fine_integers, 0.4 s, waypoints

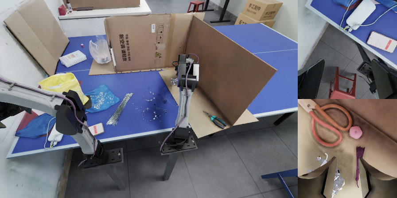R 533 -426 60, 55 -54 -63, -73 -69 -4, 41. L 97 476 330, 45 31 -84, 57 -82 1, 87. Camera -306 14 793, 66 -12 -75, -18 -98 0
53251,-42649,5975,23706,-10486,11498,4082,9730,47583,33009,-27328,-8561,-8141,8700

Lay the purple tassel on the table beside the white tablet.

52256,-43972,7977,22845,-11018,11743,3724,9740,47578,33012,-27345,-8544,-8163,8700
